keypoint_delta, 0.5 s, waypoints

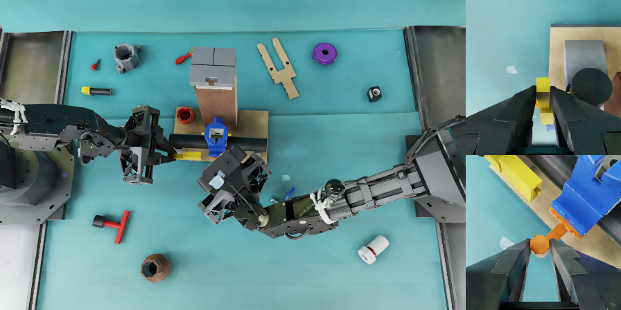R -48 727 162, -48 66 58, 73 -6 68, 13. L -150 721 197, 50 87 -1, 5 -1 100, 9. Camera 784, -2 96 26, 100 2 0

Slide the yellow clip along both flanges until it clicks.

R501485509508507496489512478 L500500500500500491500500509
